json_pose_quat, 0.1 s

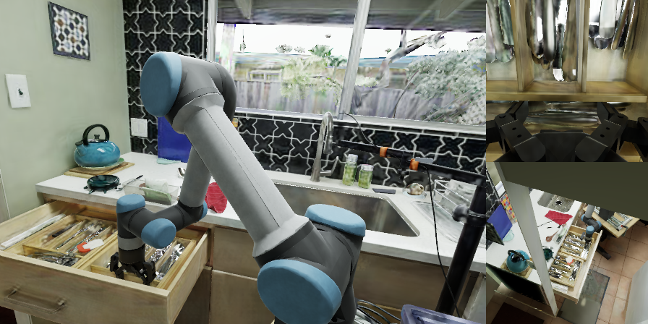R 523 169 86, 3 1 -100, -90 -44 -3, 85. Camera -123 483 703, 59 -76 -27, -78 -62 7
{"arm": {"position": [0.523, 0.169, 0.086], "rotation": [0.012, -0.848, 0.530, -0.008], "gripper": 0.085}}

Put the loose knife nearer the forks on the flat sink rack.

{"arm": {"position": [0.537, 0.177, 0.087], "rotation": [0.001, -0.848, 0.530, 0.001]}}
